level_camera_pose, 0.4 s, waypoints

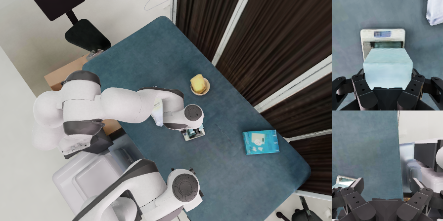R 42 874 -42, -2 100 1, -85 -1 -52, 85. L 154 1101 238, 15 99 6, -30 -1 95, 66. Camera 1189, 0 96 28, 100 0 0
R511719240498600501415499448085 L539775309515599506470499595066

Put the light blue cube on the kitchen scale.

L539779307516599505471500596026
